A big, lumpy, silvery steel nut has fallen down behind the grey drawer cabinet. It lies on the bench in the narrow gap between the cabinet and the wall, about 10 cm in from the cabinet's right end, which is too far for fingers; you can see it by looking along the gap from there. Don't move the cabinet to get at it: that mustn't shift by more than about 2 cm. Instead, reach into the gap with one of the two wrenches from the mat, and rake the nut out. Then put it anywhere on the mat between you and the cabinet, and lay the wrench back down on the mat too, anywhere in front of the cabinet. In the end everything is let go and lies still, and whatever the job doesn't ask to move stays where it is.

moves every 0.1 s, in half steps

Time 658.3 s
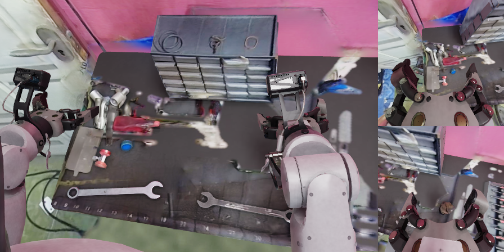C563 R520674340497561579600497507121e521666217 L400668352520561577597499476121e378662231

R497498488484504503500
R495496477469506507500
R489484478467506509500
R489482480467508509500
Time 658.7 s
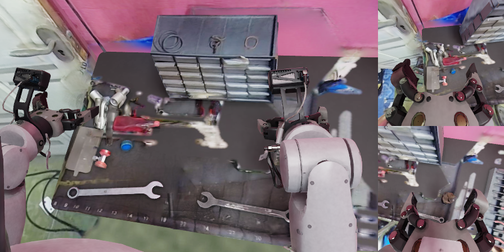C563 R518674334495577564600505501121e526663226 L400668352520561577597499476121e378662231

R489484480467508509500e737398562
R513490475465504498500
R522494469460506497500
R525490472462506496500e620356570
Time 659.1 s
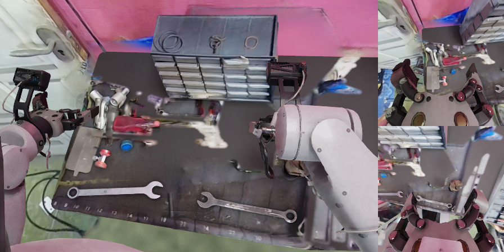C563 R515673328491590542599512494121e561642239 L400668352520561577597499476121e378662231

R515488476465506500500
R514486480465508500500
R506486480466508503500
R506486480466508503500
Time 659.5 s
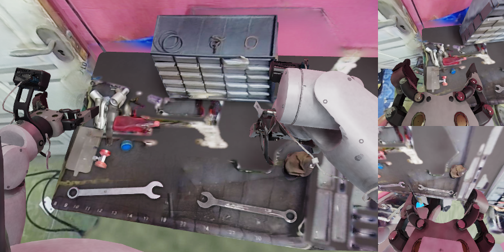C563 R514672322489598517598513487121e571623250 L400668352520561577597499476121e378662231

R503488479466510505500
R504490481468510505500
R502496479472514504500
R499504478474518504500
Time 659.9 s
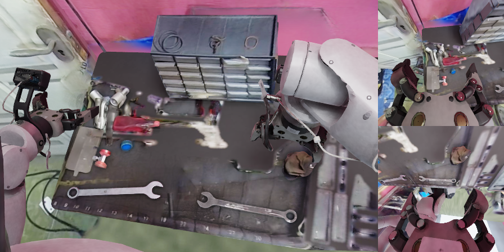C563 R514671317485599497596514476121e572612256 L400668352520561577597499476121e378662231

R494514475480522504488
R492522475485524505488
R498532474490534500478e503348516
R506536472493544495484e500366508
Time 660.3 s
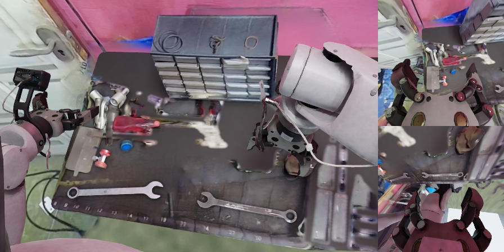C563 R510676312477597488591517462102e573599258 L400668352520561577597499476121e378662231

R513548468494554493477e501404494
R515556464496558493485e506448482
R509560459497554495478e513490475
R503560456497548497485
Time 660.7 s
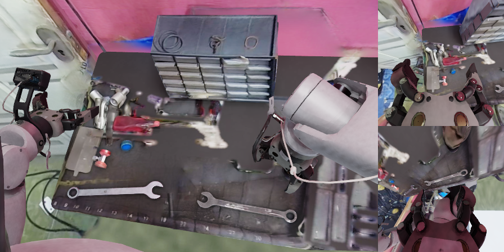C563 R511685308477597496573515433076e574591256 L400668352520561577597499476121e378662231

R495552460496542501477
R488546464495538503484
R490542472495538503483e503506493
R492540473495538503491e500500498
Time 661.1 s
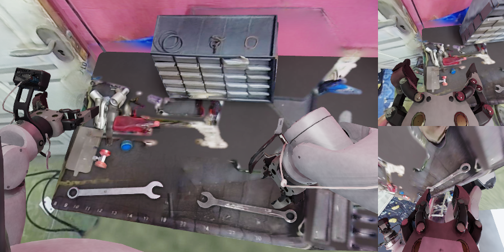C563 R509695302474597501550514414053e576595252 L400668352520561577597499476121e378662231

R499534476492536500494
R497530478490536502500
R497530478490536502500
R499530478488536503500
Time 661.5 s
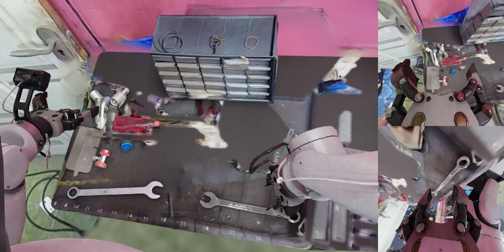C563 R509700299474596502525509404049e576596252 L400668352520561577597499476121e378662231

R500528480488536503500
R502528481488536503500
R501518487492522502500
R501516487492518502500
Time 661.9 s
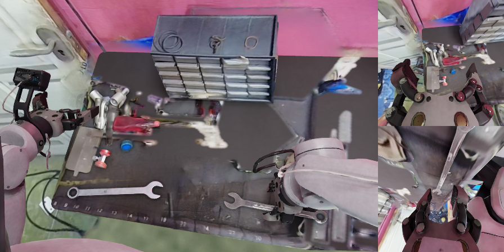C563 R509705297472596502505503400049e576598251 L400668352520561577597499476121e378662231

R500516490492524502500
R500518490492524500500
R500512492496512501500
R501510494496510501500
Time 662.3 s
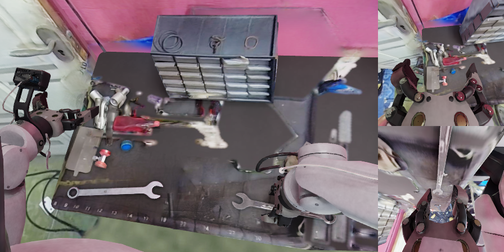C563 R509707295472596502492499400049e576599251 L400668352520561577597499476121e378662231

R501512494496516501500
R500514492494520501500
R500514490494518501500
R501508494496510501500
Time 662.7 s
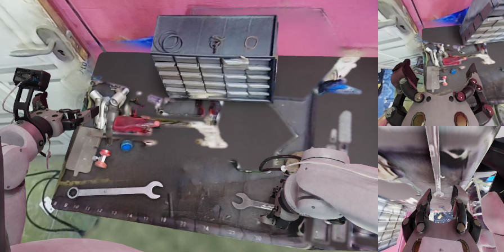C563 R509709294472596502481497402049e576600251 L400668352520561577597499476121e378662231

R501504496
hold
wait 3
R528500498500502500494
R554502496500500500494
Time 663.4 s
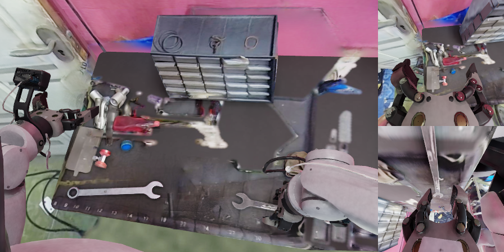C563 R512710293471596501480495402046e577600249 L400668352520561577597499476121e378662231

R567502497
R543500499
R535500500
R533500499
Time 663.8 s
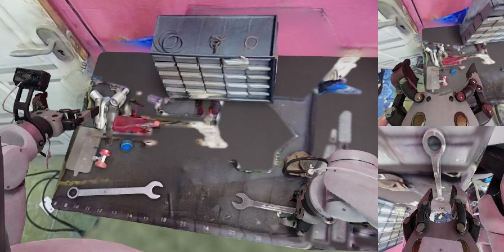C563 R521710292471596501480495402044e579600243 L400668352520561577597499476121e378662231

R535502500
R527500500
R523500501
R518500500
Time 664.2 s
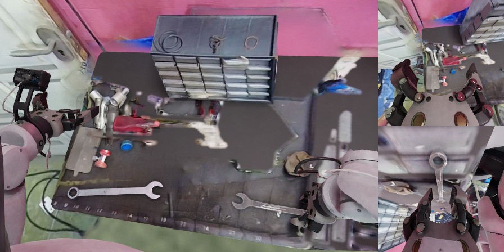C563 R525710292471596501480495402044e580600239 L400668352520561577597499476121e378662231

R516500500
R516500500
R516500500
R515500501
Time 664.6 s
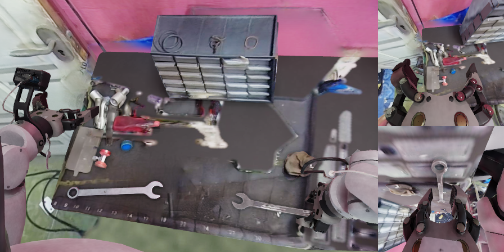C563 R529710292471596501480495402044e580600237 L400668352520561577597499476121e378662231

R508500500
hold
hold
hold
R500508502500500500492
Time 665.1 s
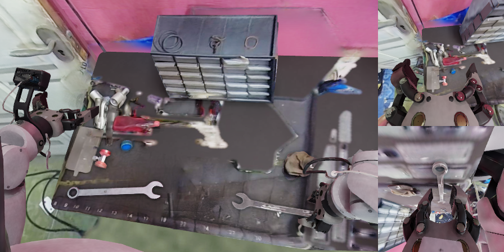C563 R530711292471596502479496402043e580600237 L400668352520561577597499476121e378662231

R500514502500500500492
R502518502500500498494
R502518500
R500516498
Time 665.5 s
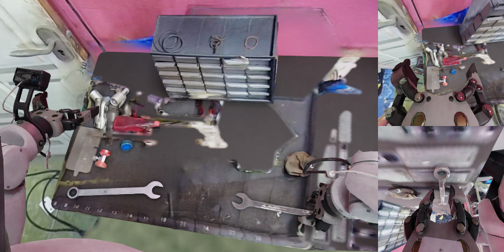C563 R530713293472596502479496402036e580600239 L400668352520561577597499476121e378662231

R499516496
R499516496
R500512498498498500464
R500506498500498500464
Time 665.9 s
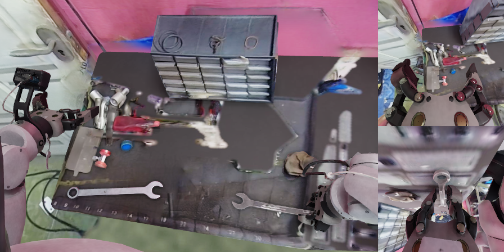C563 R530715293472596502479496402024e579601241 L400668352520561577597499476121e378662231

R500502498500500500476
R500502500500500500487
R500502500500500500487
R500502498500500500487
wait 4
R507468513503500497490
R514434526507498494490
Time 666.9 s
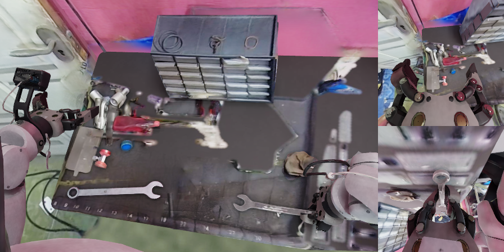C563 R531713293474596501481496402014e580600239 L400668352520561577597499476121e378662231

R524420554517498494490
R534424570525496490490
R541440567526496488490
R539452563526494488490
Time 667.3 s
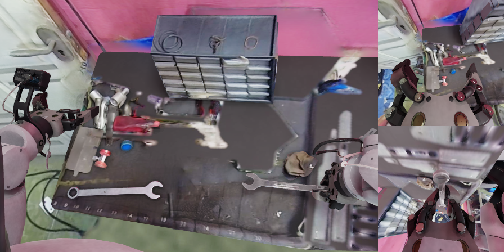C563 R538700304481597515484512402014e581598232 L400668352520561577597499476121e378662231

R535460556522494489490
R535462558522496489490
R536462562524496489490
R538464561524496489490
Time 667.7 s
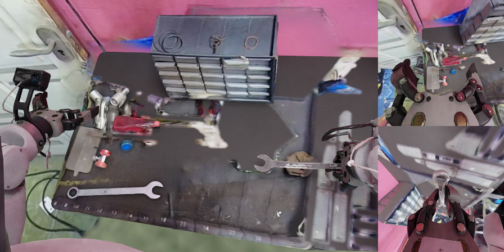C563 R546693315488595529490528404014e581598230 L400668352520561577597499476121e378662231

R537470564522496489490
R536474568522496489490
R534476568522496489490
R532482571522496489490
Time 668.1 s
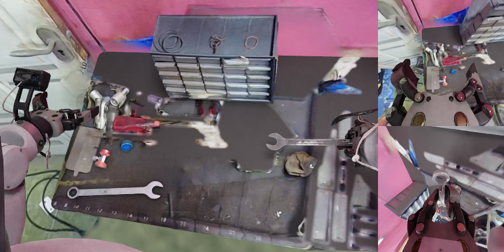C563 R552689326493591541495541409014e581597231 L400668352520561577597499476121e378662231

R533488573522498487490
R530492571520498487490e496508530
R515496542513498493490e497512515
R513500542513498495490
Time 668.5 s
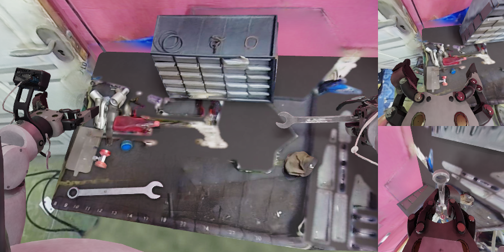C563 R558687339500585553499553415014e580598236 L400668352520561577597499476121e378662231

R519502557517496492490
R525496574520496489490
R512500546511498493490
R508502545511498493490
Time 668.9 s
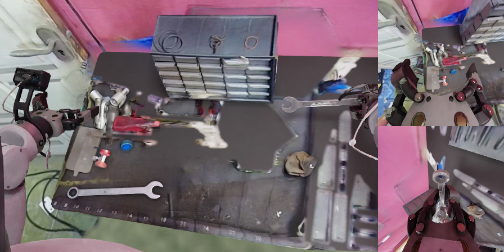C563 R563687350503578563504562422014e579599243 L400668352520561577597499476121e378662231

R510502563517496492490
R513502575520494489490
R506504546511496493490
R502506545511496493490e488520527
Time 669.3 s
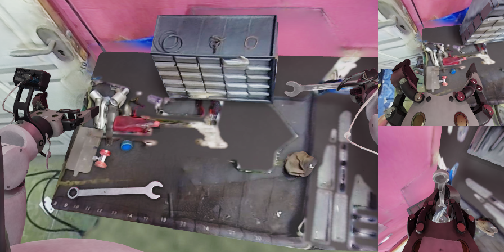C563 R565687361506570571510570429014e576601251 L400668352520561577597499476121e378662231

R502504563517496494490e482528537
R500504576521494493490
R496506548511496495490
R494506548511496495490
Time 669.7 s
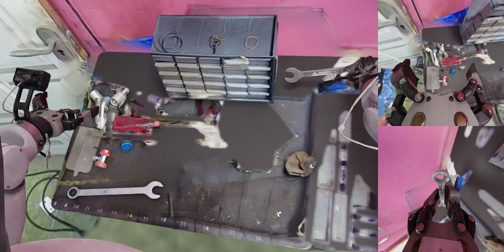C563 R566688372507563577515576437014e573605257 L400668352520561577597499476121e378662231

R495502561517496494490
R495502562517494494490
R492504545509496496490
R494502538507498496490
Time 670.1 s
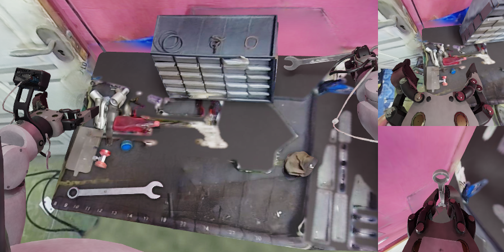C563 R566689382507555583519581445014e568609265 L400668352520561577597499476121e378662231

R494500536508498498490
R495500532508496498490
R495500526506498499490
R494500520506498499490
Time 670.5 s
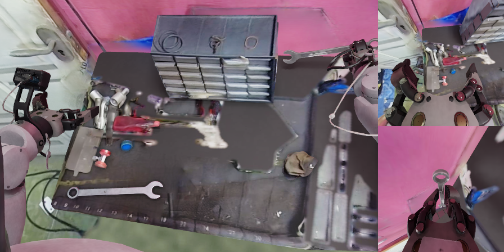C563 R566689388506551586521583449014e564612268 L400668352520561577597499476121e378662231

R492498518e489518507
R496498517504498501490
R498498519
R498500517504500499490
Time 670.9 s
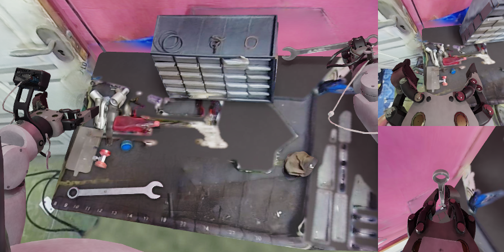C563 R566690390505549587522584451014e563614269 L400668352520561577597499476121e378662231

R494498511
R493498506
R497496505
R497494505
R497494505
R497496503
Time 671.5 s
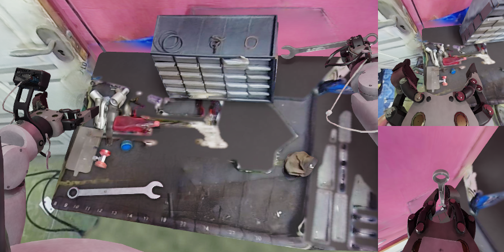C563 R565690391505548587522585452014e561615271 L400668352520561577597499476121e378662231

R498496502
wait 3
R471506508505500503490
R444514516511500504490
R438520514507500505490
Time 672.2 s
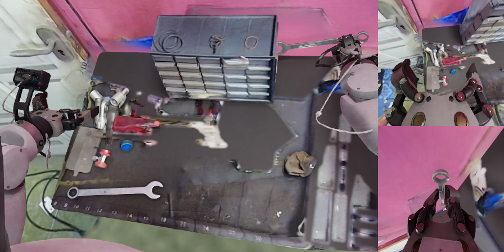C563 R559690394505544590521587456014e559617272 L400668352520561577597499476121e378662231

R438522518505498505490
R438516526508496507490
R444516523507496505490
R442516517507496505490
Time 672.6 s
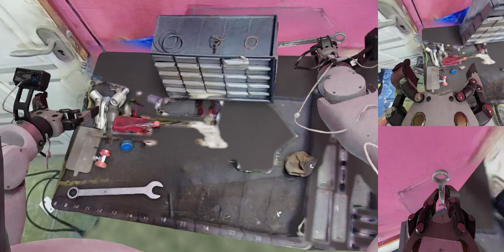C563 R548693398501539592519590461014e552622276 L400668352520561577597499476121e378662231

R436516518508494507490
R444516515505494505490
R442516515505494505490e464534506
R438514516508494507490e456538506
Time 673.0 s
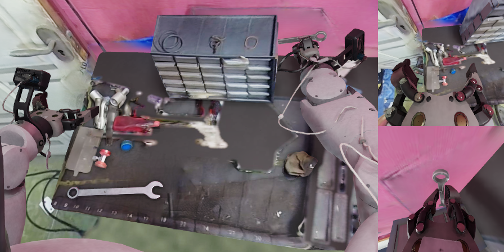C563 R536694402496534594517593467014e545627278 L400668352520561577597499476121e378662231

R443516511506496507490
R459524507
R473528508500498500490
R484528503500498498490
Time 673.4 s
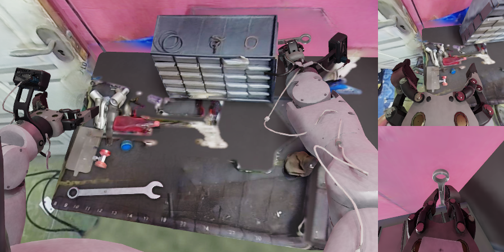C563 R529698404493532594516594469014e538632280 L400668352520561577597499476121e378662231

R492524500499500494490
R507508494499502486490
R514494491502502479490
R530474485504500472490
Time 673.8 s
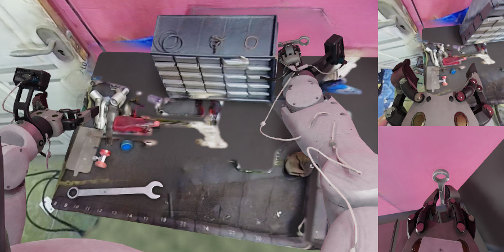C563 R528700403497532595523592469014e537632280 L400668352520561577597499476121e378662231

R547462481507502466490
R557462479509502465490
R559466481510502469490
R562480484510498479490
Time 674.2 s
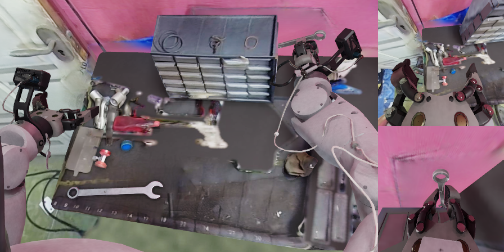C563 R539692399505525597545586476013e547626278 L400668352520561577597499476121e378662231

R559488489509494486490e522508479
R555496490508494488490e516514480
R537502492
R529504492501500496490
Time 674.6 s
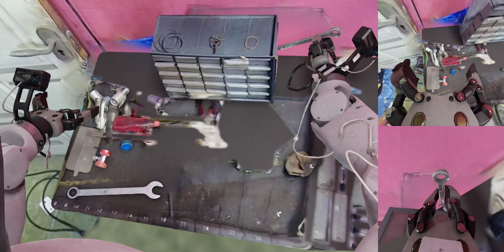C563 R546690398503520598551584482014e549627275 L400668352520561577597499476121e378662231

R523502495501498496490
R529502494503498495490
R527502494
R521506493501498496490
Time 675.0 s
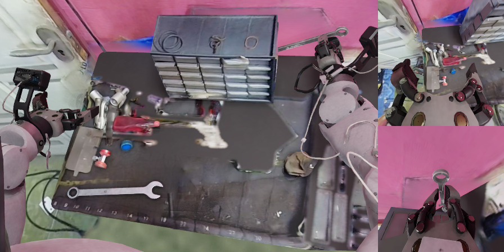C563 R550689398502518598552584484013e550628275 L400668352520561577597499476121e378662231

R519504494
R519504494501498496490
R520502496
R516504497
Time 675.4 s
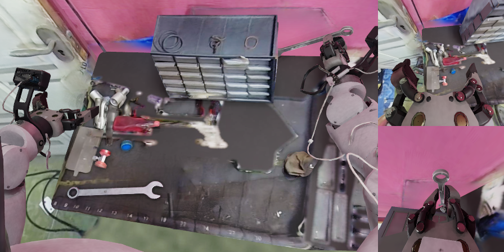C563 R553689397500516599554583486013e550628274 L400668352520561577597499476121e378662231

R507504496
R503504497
R503502497
R503502497
R505504497
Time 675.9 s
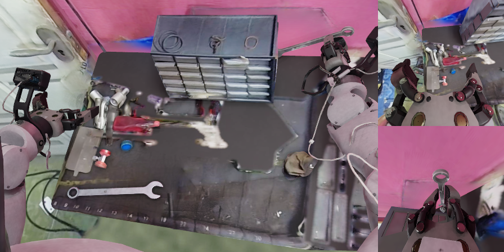C563 R553690397500517599554583486013e550628274 L400668352520561577597499476121e378662231

R504502499
hold
hold
hold
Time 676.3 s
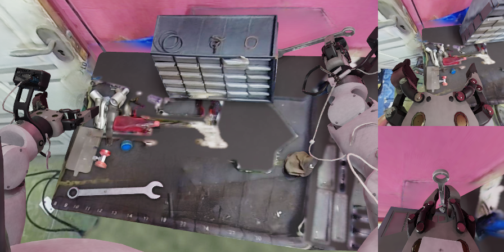C563 R554690397500517599555583486013e550628274 L400668352520561577597499476121e378662231

R508492498503500516490
R516482498505502532490
R491492496505506530490
R458508495503506522490
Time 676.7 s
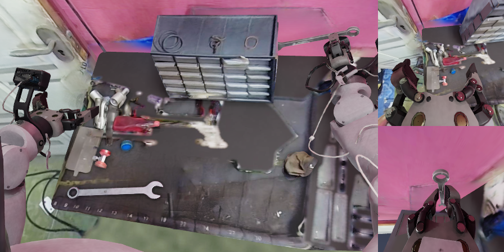C563 R554688396500514599540591487013e551629273 L400668352520561577597499476121e378662231

R423514493498500509490
R417506496497498495490
R447496500498496492490
R474496504499498488490e500502500
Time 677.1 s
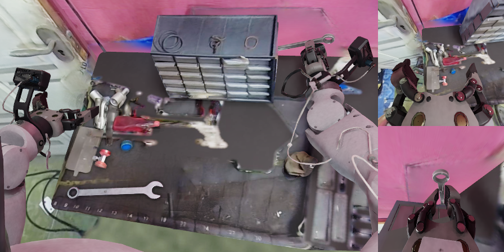C563 R541690395500516599542589485013e550629273 L400668352520561577597499476121e378662231

R484502503498500480490e498502500
R492502502497500486490
R498502500498498490490
R522494499498498492490
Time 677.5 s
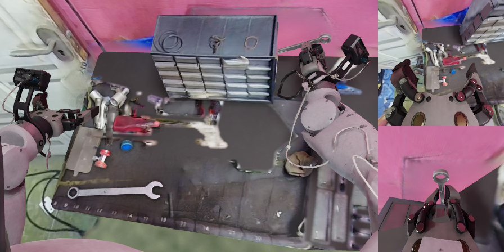C563 R540691395501518598551585484013e551629273 L400668352520561577597499476121e378662231

R540492497499500494490
R549490497499502494490
R540490497
R530490497
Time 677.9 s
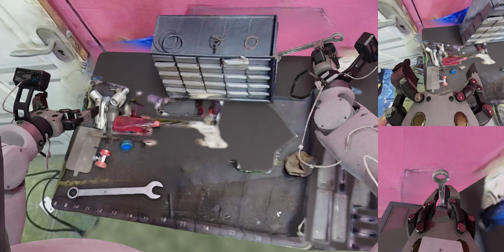C563 R548691394502520598553583482013e553627272 L400668352520561577597499476121e378662231

R518492500502500498490
R515494501
R515496501
R518496500
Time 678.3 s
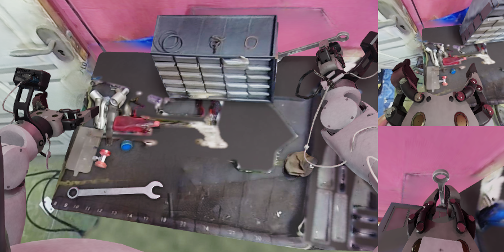C563 R550690394501519598554583483013e554627272 L400668352520561577597499476121e378662231

R520496498
R520498498
R518498498
R512498499
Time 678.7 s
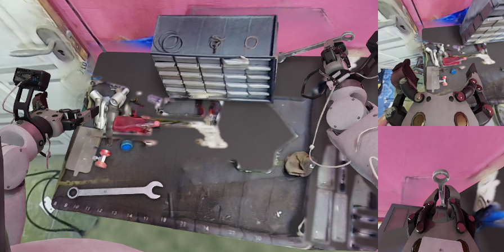C563 R553690393501519598554582483013e554627271 L400668352520561577597499476121e378662231

R508498500
R504498501
hold
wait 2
R507486496505502513490
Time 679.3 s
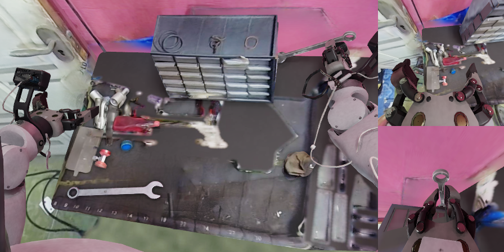C563 R554690393502519598554582483013e554627271 L400668352520561577597499476121e378662231

R511474493508502527490
R495484507505502521490
R476500522502502510490
R461510525500498498490
